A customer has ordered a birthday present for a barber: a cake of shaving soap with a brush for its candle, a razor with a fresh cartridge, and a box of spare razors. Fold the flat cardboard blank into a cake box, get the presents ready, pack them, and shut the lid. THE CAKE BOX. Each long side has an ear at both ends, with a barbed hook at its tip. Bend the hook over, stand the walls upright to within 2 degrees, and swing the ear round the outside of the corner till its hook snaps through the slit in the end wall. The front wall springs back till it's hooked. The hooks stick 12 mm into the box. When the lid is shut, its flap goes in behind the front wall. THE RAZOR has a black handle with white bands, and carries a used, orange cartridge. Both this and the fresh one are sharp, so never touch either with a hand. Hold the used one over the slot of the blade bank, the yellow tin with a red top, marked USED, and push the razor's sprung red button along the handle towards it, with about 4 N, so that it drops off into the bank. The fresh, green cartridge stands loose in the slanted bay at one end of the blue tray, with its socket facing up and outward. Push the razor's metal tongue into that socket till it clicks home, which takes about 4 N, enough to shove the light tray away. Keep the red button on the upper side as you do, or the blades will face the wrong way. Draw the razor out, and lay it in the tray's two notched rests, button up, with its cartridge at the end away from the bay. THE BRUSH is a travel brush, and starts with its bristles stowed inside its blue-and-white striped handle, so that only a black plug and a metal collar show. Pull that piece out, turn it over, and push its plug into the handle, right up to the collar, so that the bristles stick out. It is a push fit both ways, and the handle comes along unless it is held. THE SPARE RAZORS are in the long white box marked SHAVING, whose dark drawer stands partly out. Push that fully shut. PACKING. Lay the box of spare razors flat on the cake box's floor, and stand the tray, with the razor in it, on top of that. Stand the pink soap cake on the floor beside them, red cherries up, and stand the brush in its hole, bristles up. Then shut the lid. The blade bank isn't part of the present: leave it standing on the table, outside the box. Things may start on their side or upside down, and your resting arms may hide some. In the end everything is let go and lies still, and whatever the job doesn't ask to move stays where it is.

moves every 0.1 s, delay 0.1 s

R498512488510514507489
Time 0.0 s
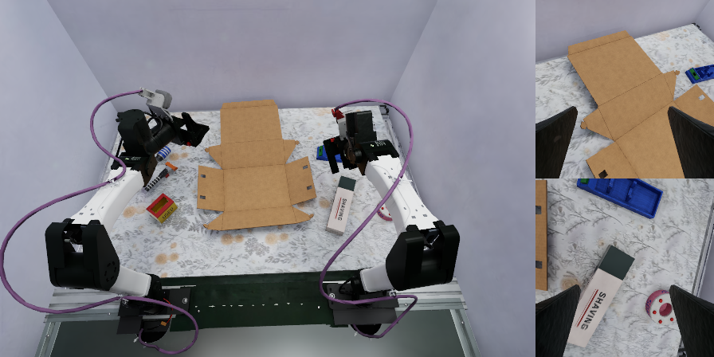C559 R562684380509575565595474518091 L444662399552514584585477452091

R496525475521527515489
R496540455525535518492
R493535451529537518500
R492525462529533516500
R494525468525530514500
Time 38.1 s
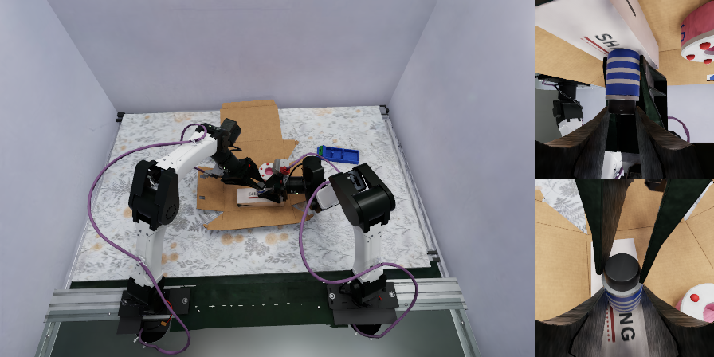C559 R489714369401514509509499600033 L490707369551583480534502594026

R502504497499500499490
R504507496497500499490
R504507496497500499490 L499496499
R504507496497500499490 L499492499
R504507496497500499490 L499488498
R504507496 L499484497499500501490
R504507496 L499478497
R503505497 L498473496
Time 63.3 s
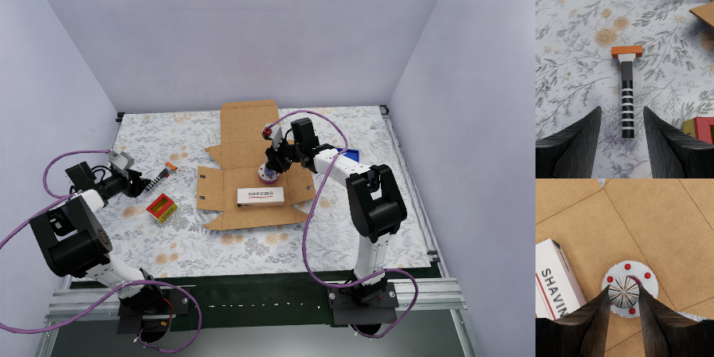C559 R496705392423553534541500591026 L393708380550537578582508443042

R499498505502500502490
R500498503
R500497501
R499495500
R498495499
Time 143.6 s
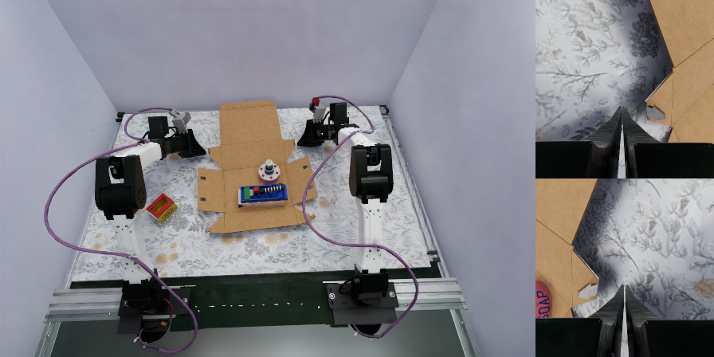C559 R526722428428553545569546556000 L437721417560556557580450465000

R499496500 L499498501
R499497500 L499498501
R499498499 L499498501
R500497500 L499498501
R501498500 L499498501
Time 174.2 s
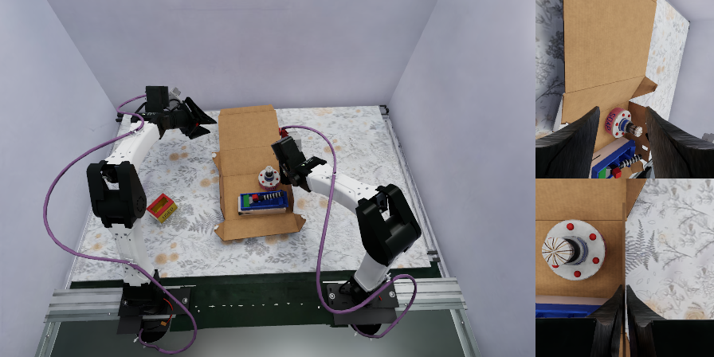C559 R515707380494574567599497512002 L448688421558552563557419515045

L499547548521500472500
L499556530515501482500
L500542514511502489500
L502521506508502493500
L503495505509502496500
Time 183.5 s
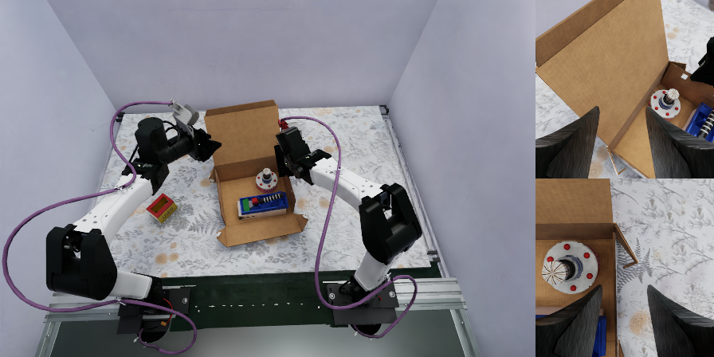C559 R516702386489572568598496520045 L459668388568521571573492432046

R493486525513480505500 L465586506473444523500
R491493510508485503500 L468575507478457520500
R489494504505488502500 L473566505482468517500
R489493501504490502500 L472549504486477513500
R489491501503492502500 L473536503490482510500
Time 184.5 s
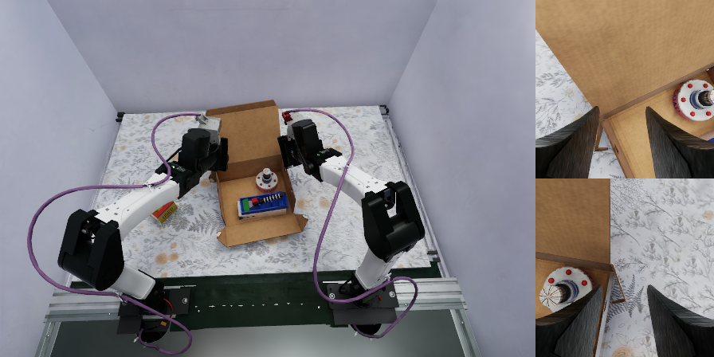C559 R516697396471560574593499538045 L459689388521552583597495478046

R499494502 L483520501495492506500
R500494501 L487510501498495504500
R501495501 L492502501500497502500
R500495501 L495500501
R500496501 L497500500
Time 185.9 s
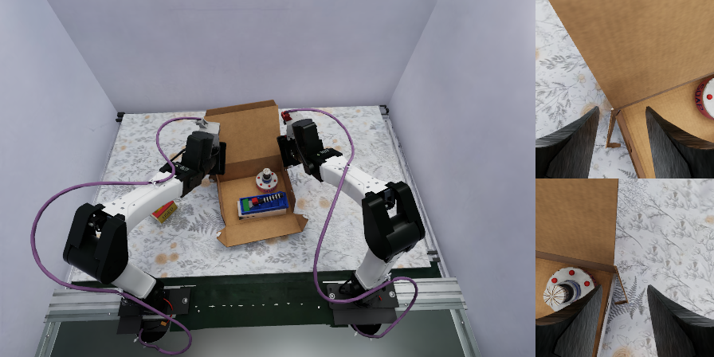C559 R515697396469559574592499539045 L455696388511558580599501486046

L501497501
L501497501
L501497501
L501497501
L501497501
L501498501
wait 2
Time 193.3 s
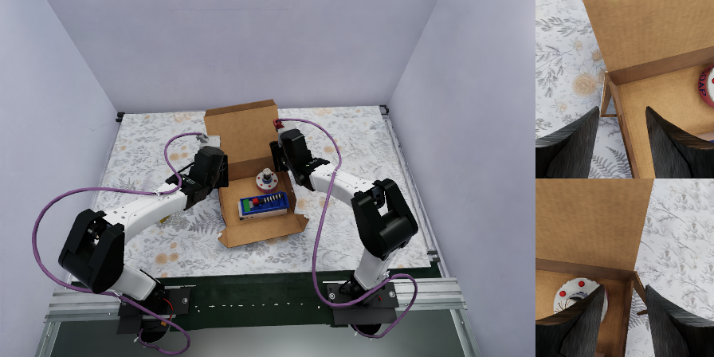C559 R509701396472554579594498534041 L455700378505561579600497495046

R513490469490506498500 L490436521516541472500
R516490464489509498500 L492450518517546470500
R517483466492512499500 L496463512516551471500
R516476472496512501500 L499476508515553471500
R515474477498512502500 L499486506514554471500
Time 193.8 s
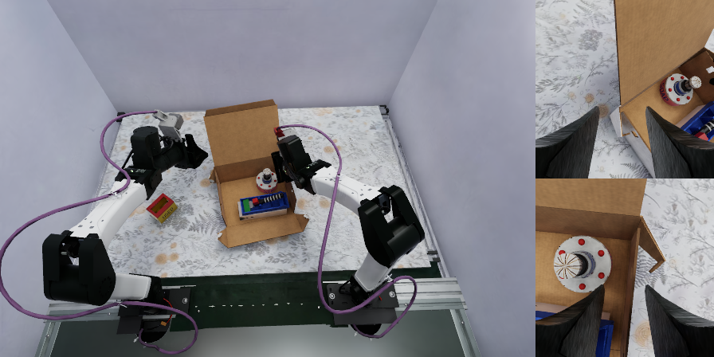C559 R512705383479569569595499530041 L445681386553538576584467458046

R511480488501510502500 L505492512512539479500
R508486497504507502500 L509490518511523488500
R504492504506505502500 L512485515510512494500
R503494507507504503500 L512484514509508497500
R500493511509503503500 L506488512506505498500
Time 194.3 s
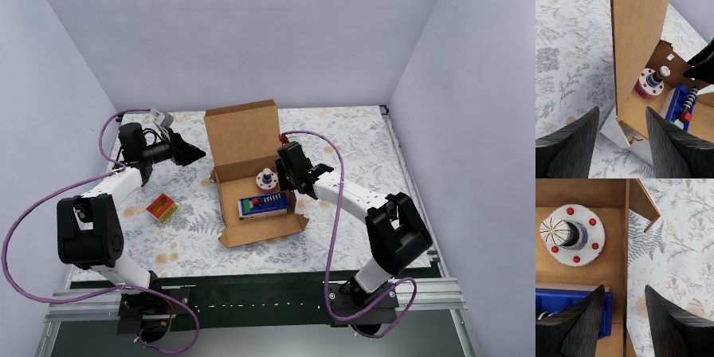C559 R515707375485574565597499524041 L445683390580520556558454433046

R498493514510502503500 L501494510503503499500
R497488515510502503500 L499497509
R496484517510502504500 L498496508
R496480518510502504500 L498497508
R496480517509502504500 L498497508
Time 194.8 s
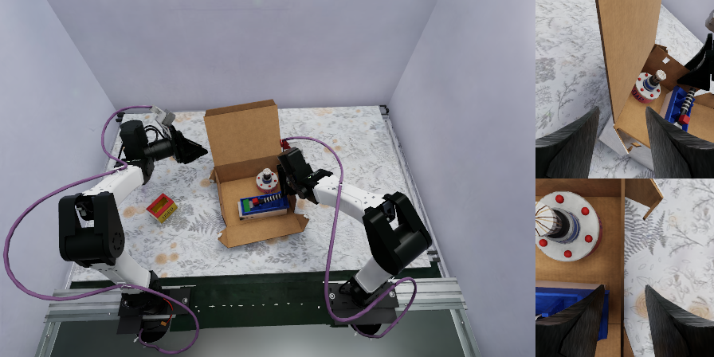C559 R516711374486575565597499523041 L447681391583517554555456429046

R497481516509502503500 L498498507
R497481515509502503500 L498499505
R498482514508502503500 L497499503
R498484511506502502500 L497499502
R499487508504501502500 L498499501
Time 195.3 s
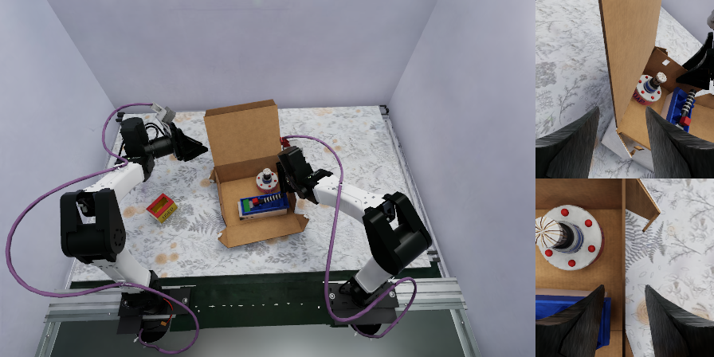C559 R516710376485572568598499522040 L447681392583516553554456428046

R500489506503501501500
R499490505503500501500
R499490504
R499491504
R499492503
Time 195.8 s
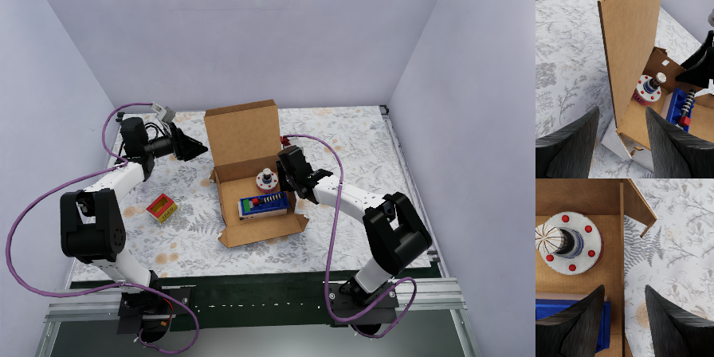C559 R516709377486570570598499521040 L447680392584516552554457428046

R499495502
hold
hold
hold
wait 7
R500501499499500500460 L507501507500498499500
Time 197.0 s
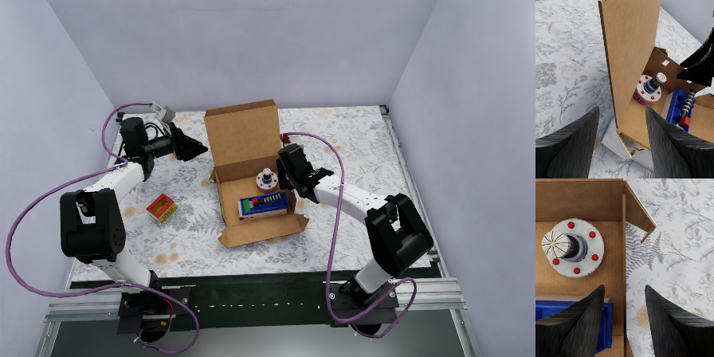C559 R515706378485569571598500521040 L447680392584516552554457428046

R500501499499500500460 L515501514500496499500
R500501499499500500474 L522503519500496499500
L528505520498497499500
L527500512498498498500
L522496505
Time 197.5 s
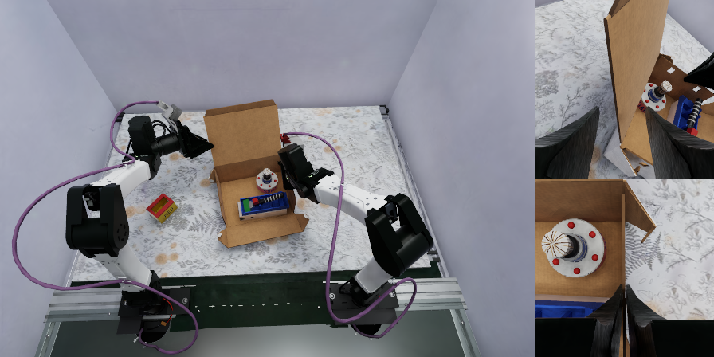C559 R515706378485569571598500521003 L452682397583516554555457428046

L514494495500499501500
L510495489502500504500
L508495484504501506500
L508494479506502508500
L507494477510502507500
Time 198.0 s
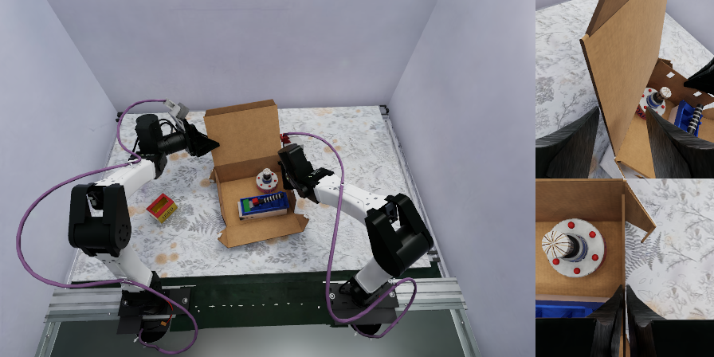C559 R515706378485569571598500521003 L456680397582516555556460427046

L506499477512501507500
L507498477515501505500
L509496477518502505500
L509498475517503504500
L509501474515503504500
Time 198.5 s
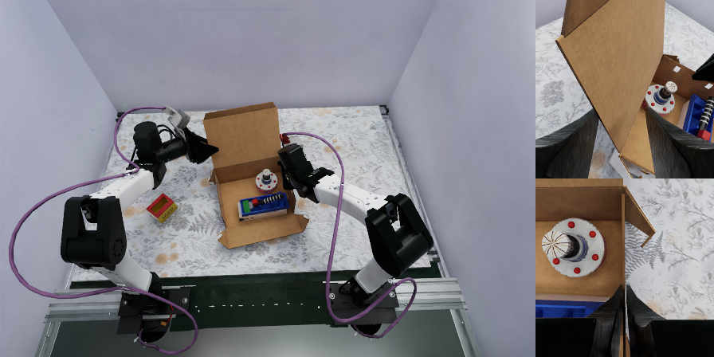C559 R515706377484569570597500522003 L455680392580515558560475424046

L508501478510503502500
L509500483506503501500
R501501501 L509502492496504499500
L508505497489504497500
L506505503484504496500
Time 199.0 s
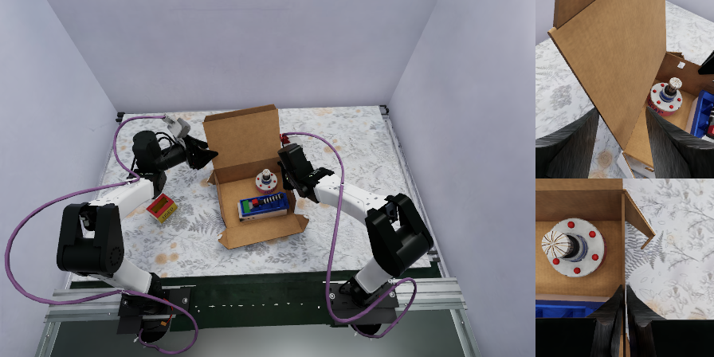C559 R515706377484569570597500523003 L455680389579511560561486422046

R502501501 L504506509481504494500
R502501501 L501507513481503494500
L499508514481502494500
L499508508484501496500
L500506501488501497500
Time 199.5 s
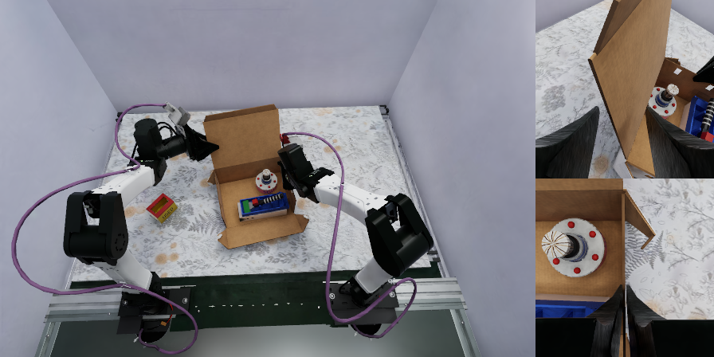C559 R515706377484569570597500522003 L455679395581514556558475422046

L502506494491501498500
L503506494493501498500
L503505495494501498500
L503504495494501499500
L502504495495501499500
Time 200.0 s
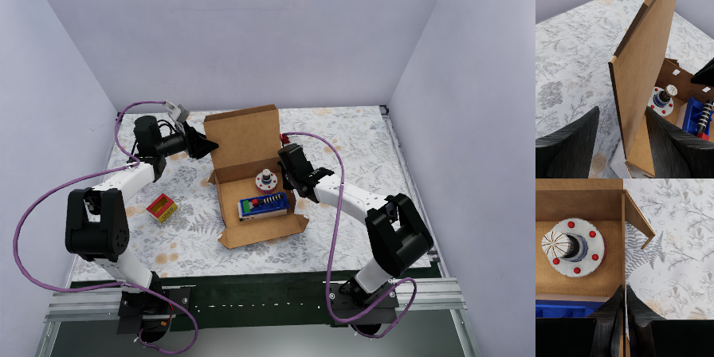C559 R515706377484569570597500522003 L455680396582516556557469424046

L502504496496501499500
L501501498
hold
hold
hold
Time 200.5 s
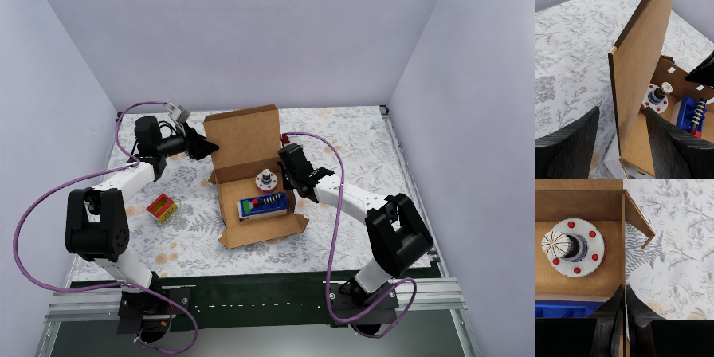C559 R515706377484569570597500522003 L455681395582517554556465425046

hold
R500501500500500500540 L491501495500500501500
R500501500500500500540 L481501489499500501500
R498490499500498500539 L469507486496491505500
R493479496499494502509 L460512484494483509500
R488468510503485503505 L469518477492472518500
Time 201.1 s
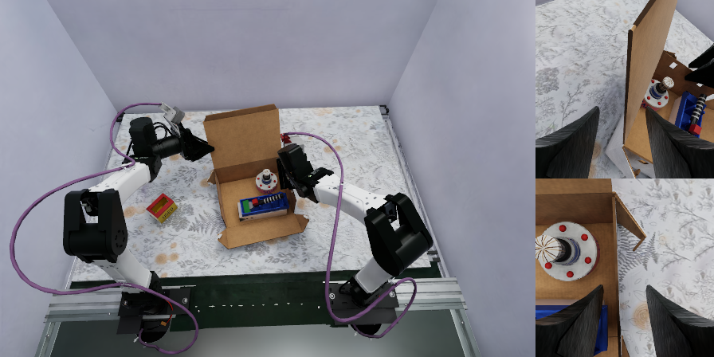C559 R516707378488569572598498519043 L452682394582519555557462427046

R483458525507477504500 L479523475490464526500
R483462538511472505500 L485529474488457531500
R483472543512469505500 L488533473486453534500
R484487534508474504500 L482536478487449535500
R485495524505478503500 L475536482488445535500
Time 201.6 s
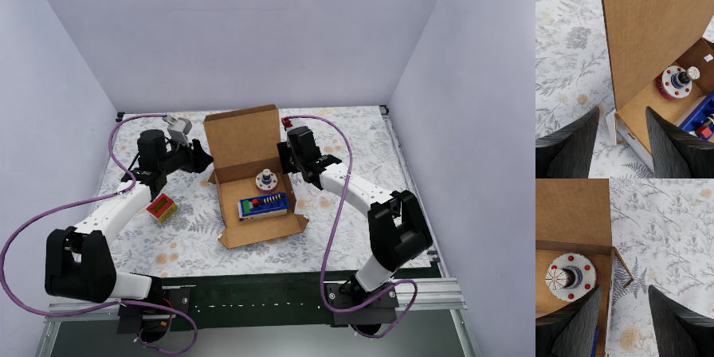C559 R517697390476562575594497533047 L450685383548543576588476459046

R483491512504483504500 L482532492492458527500
R482485506504486505500 L492522502496472518500
R482483503504488505500 L494511510500483510500
R484484502503490504500 L496503511501488506500
R485485501503491504500 L496497507503492503500
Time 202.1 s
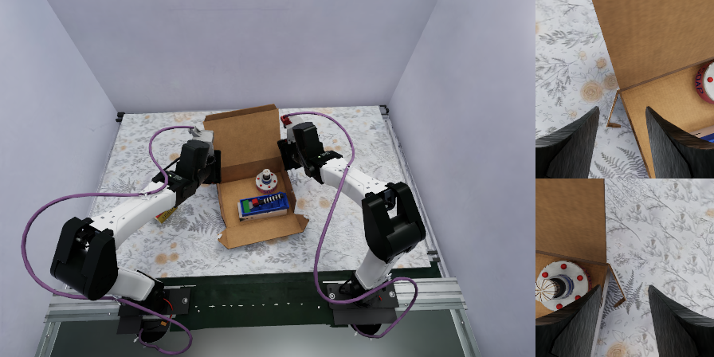C559 R516699395470561573591496541047 L452697380509561579600497491046

R486486501503491504500 L499494505503494502500
R487489500502492504500 L497494504503496502500
R490492499501494503500 L497495504503496502500
R494494499500496502500 L497495504503497502500
R497496499 L497495504503497502500
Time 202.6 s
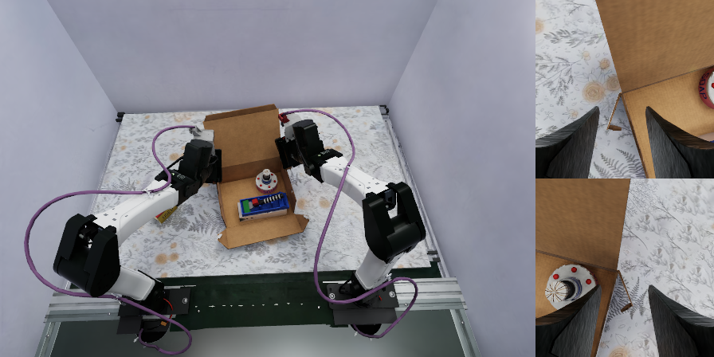C559 R513696395463559572588498547047 L452697380506561579600498494046

L498495503503497501500
R501501498 L499496503502498501500
R502501498 L500497502
R502502498 L500498502
R502502498
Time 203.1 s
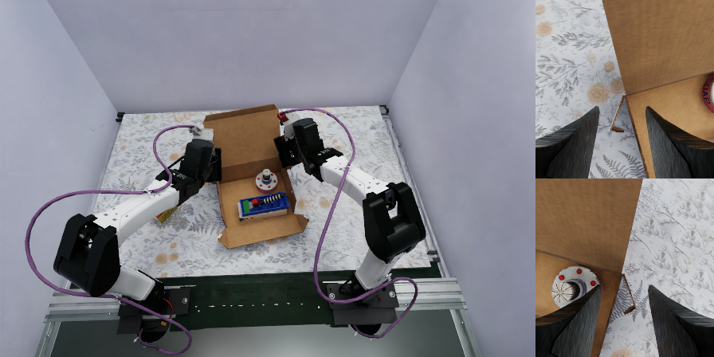C559 R512695395461558572587499549047 L451696381503559580600500497046

R503502498
R502502498
R502502498
R502501499
R501501499
hold
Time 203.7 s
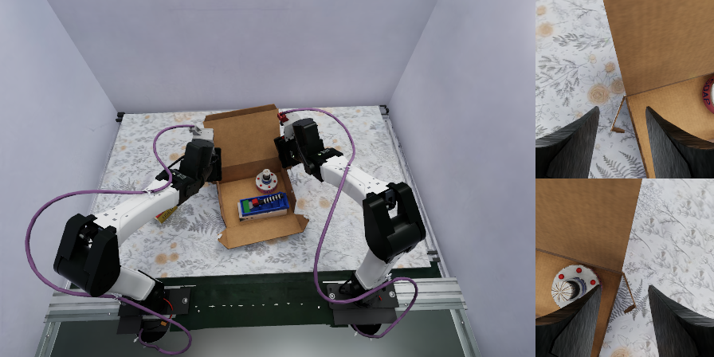C559 R512696395461559571587499549047 L451696381502559581600501497046

hold
hold
R500503501502499501500 L501504500502502500500
R499507502503498502500 L501507500504503500500
R500512501503498502500 L500513499503503500500
R500518500502498501500 L499520496501503501500
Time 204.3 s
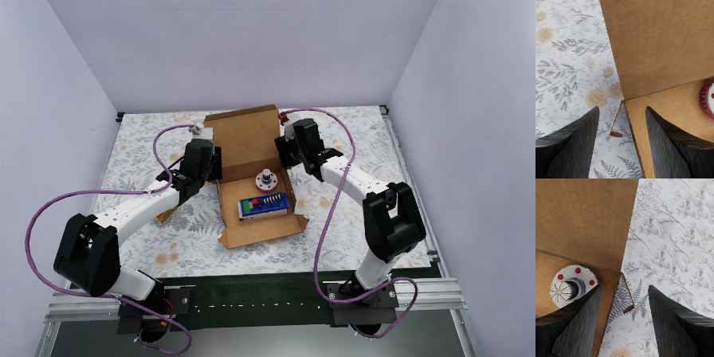C559 R513696395461558572588499548047 L451696382503557582600499497046

R498521499 L499521496500503502500
R497522500 L499522497499503502500
R498522500 L498521497498502502500
R498523500500499500500 L497520496498501502500
R497521500499504500500 L498515496498496502500
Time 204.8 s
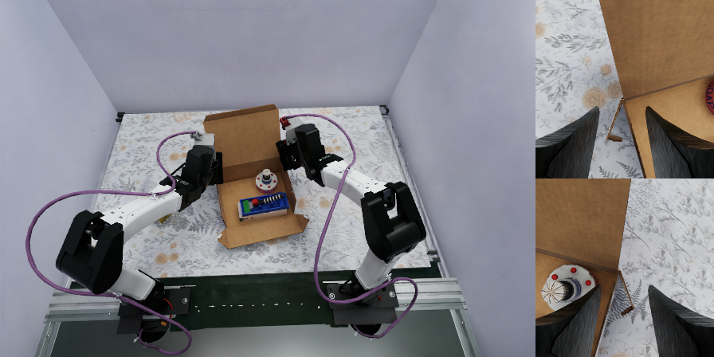C559 R513699395461556573588499548047 L452701382504556583600499496046

R495519499499508500500 L500512496498492502500
R491517497498509500500 L504510496498490502500
R487517494498509500500 L508506497498490502500
R488517494498507500500 L504501499499492501500
R493516496498505499500 L500499499499494500500
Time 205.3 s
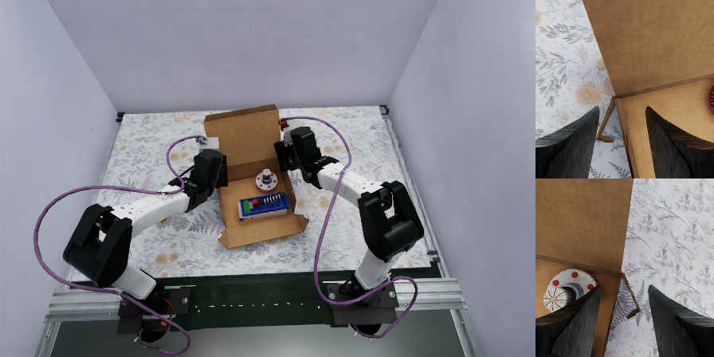C559 R511701395465556575591499542047 L454705382498557582600501502046

R498515499498504499500 L499499497499497500500
R499515500498503499500 L499500497
R498515499 L499500497
R497515499 L499500497
R497513498 L500500497
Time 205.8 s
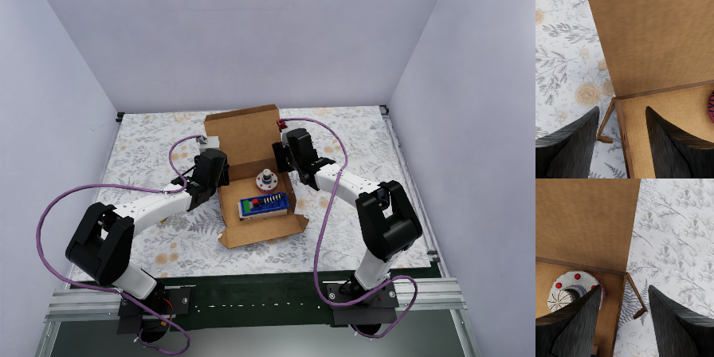C559 R511702395468556576592499539047 L454705382495557582600500506046

R497508498 L500500497
R498504498 L500500498
R499502499
R499502498
R499502498
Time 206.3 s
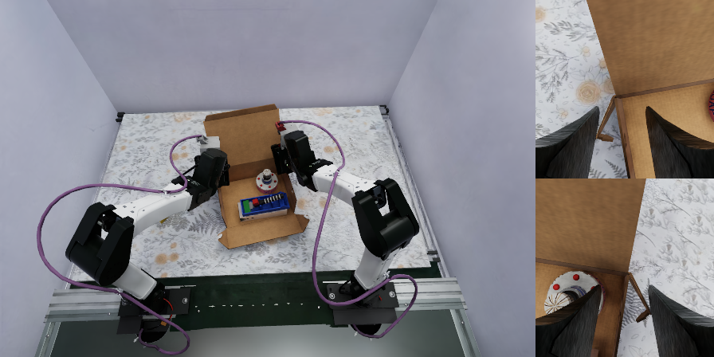C559 R510704395469557576593499538047 L454704381494558582600501506046

R499502498
R500502498
R500502498
R500502498
R499502498
R500502498
R500502498
R500502498
R500501499
hold
R501502499
R501501499
hold
R504501500500507500460 L496501499500493500460
R507501502500514500460 L491502498500486500460
